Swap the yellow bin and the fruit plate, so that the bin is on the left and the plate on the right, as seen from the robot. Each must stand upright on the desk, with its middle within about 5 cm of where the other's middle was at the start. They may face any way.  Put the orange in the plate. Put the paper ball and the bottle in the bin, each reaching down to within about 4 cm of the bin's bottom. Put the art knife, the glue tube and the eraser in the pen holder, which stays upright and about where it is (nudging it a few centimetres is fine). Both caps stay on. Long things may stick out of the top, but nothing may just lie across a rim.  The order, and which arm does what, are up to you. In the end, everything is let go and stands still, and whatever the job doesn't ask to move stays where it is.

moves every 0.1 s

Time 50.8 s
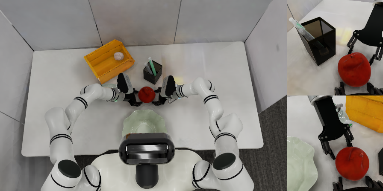C571 R513823358440579514523500597058e572738298 L494823357558579520532500405058e426730299

R489506502 L510507501
R493503502 L506503500
R495500501 L504500500
R497496501 L502496501
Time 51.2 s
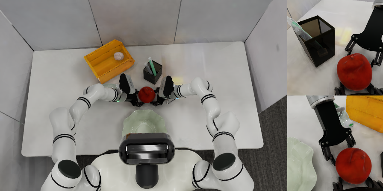C571 R511824358440579514523500597058e570737299 L496824357558579519532500405058e428731300

R497493500 L501493501
R498483500 L500483501
R499475500 L500474500
R500475501 L499475501
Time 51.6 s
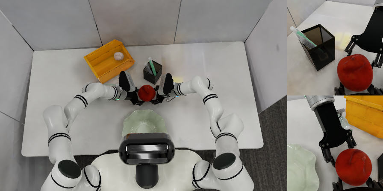C571 R510817358440579514523500597059e573738298 L496817357558579519532499405058e424727301

R500480500 L499479501
R500490501 L499488501
R500497501 L499496502
hold
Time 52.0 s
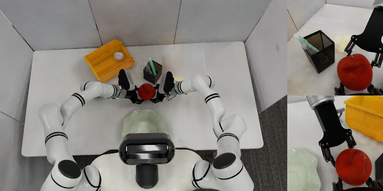C571 R510813358440579514523500597059e576738297 L496813357558579519532500405058e421724301

hold
hold
hold
R499497496 L501496496
R499493492 L500493492
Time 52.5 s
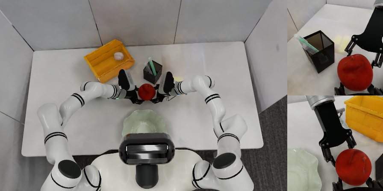C571 R510812357440579514523500597059e577738296 L496812356558579519532500405058e419723301

R499488483 L499488483
R498483477 L498483477
R498486471 L497485471
R497490468 L496488469
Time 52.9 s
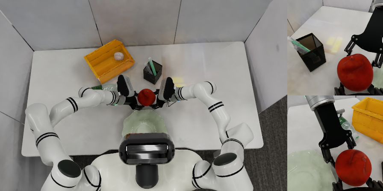C571 R510807349440579514523500597059e582741289 L496807348558579519533499406059e411719299

R498495477 L497493478
R499498477 L497497479
R498499469 L497499471e485501486
R498501470 L497500472e486505485
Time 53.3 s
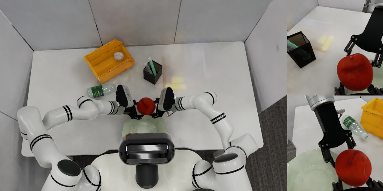C571 R509805336440579514522500597059e585745279 L495805334558579519532499405059e404717295

R497501472 L496500474
R497501468 L496499469
R497501470 L496501471
R498504471 L496504473
